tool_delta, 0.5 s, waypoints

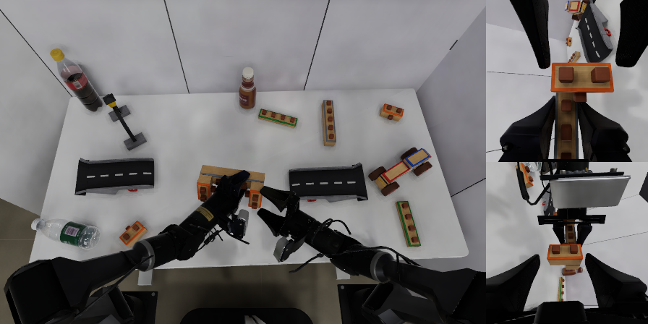R 52 705 227, -80 16 58, 5 -94 33, 80. L 3 700 280, 62 26 74, -5 95 -30, 31. Camera 852, 0 90 43, 100 0 0

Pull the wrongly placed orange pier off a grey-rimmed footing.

R501504529499500500501 L500500500500500500489
